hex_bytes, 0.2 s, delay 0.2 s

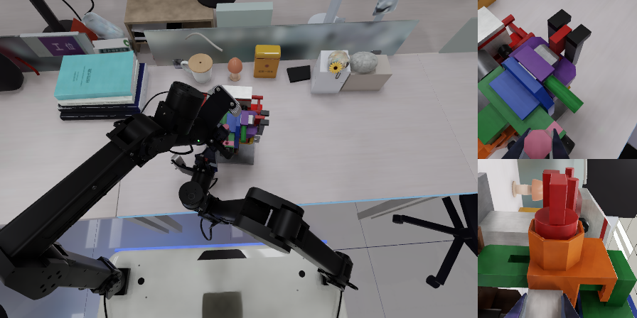R -70 683 331, 25 0 97, 0 -100 0, 25. L -27 534 303, 54 71 44, 64 -1 -77, 15. Camera 793, 1 92 39, 100 -1 0

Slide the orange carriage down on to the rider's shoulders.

800800800800800800FFF7E57FF829800800800FFF
